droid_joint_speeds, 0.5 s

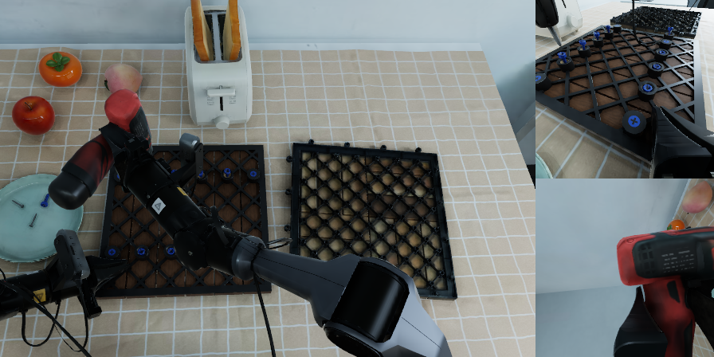R joints 55 124 -87 33 -35 67, 404 182 232, 78 63 -2, -7 5 -100, 50. L joints 25 115 -27 93 -63 -9, 270 205 28, 37 -80 -48, -91 -41 -1, 2. Camera -3 13 863, 47 -9 -88, -7 -100 7

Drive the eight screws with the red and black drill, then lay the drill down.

[0.00, 0.05, 0.01, -0.04, -0.05, 0.05, 0.92, 0.00, 0.00, 0.00, 0.00, 0.00, 0.00, 0.99]
